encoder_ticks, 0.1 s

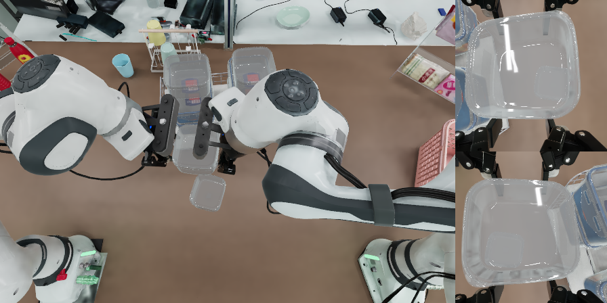R joints 68 -5 -3 -123 -3 138 -18, 256 23 324, 17 30 -94, 98 -10 15, 57. L joints -43 -31 -9 -148 -17 136 56, 268 150 324, 10 -34 -93, -99 8 -14, 57. Camera 1 4 909, 40 1 -91, 1 -100 0
2820,1989,2017,651,2019,3613,1840,57,1555,1697,1950,362,1852,3594,2686,57

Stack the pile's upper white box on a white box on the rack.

2816,1991,2005,764,2061,3517,1756,56,1580,1681,1940,464,1877,3490,2627,57
